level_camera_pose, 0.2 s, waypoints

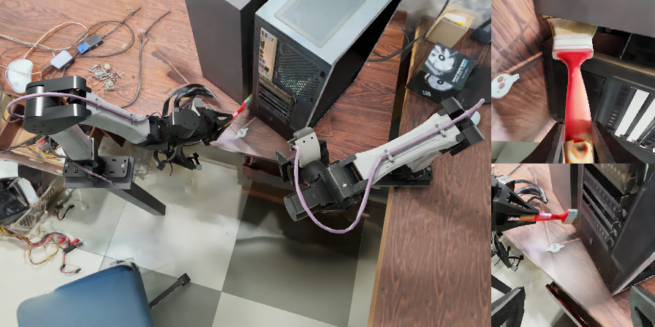R 115 757 281, -38 51 77, 90 0 44, 74. L -59 873 418, 77 42 48, 26 -89 37, 19. Camera 979, -1 95 30, 100 1 0
R529689320462551577590500544074 L485718355577542548526411537019

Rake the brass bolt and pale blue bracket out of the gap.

R529689320462551577590499544075 L484719355576544548528412537000
